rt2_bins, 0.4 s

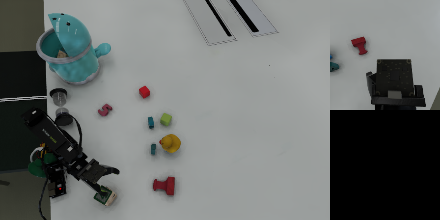R 77 -118 85, 34 -59 -73, -77 -62 14, 37. Camera 148 -200 523, 21 43 -88, 94 -34 6

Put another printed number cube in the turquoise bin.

0 116 130 129 124 130 112 111
